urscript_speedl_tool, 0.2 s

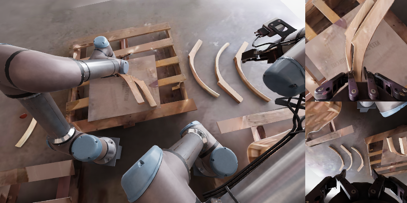R 379 446 356, 7 88 46, -99 2 11, 87. L -305 856 600, 3 100 2, -51 3 -86, 36. Camera 1079, -5 92 39, 100 5 0

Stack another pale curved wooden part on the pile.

speedl(in_tool([0.000, 0.000, 0.000, 0.00, 0.00, 0.00]), a=5) # right
rq_move(1) # right
speedl(in_tool([0.126, -0.095, 0.067, 0.00, 0.00, 0.00]), a=5) # left
rq_move(255) # left
